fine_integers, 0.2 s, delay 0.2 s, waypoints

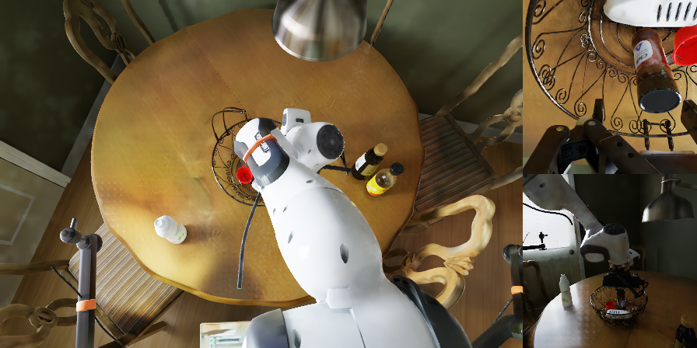R 599 62 168, 36 31 -88, -68 73 -2, 72. Camera 220 91 1004, 33 0 -94, -2 -100 0
59857,6226,16752,-9852,24748,2198,7186

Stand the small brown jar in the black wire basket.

58982,6228,17896,-9787,24931,2483,7224
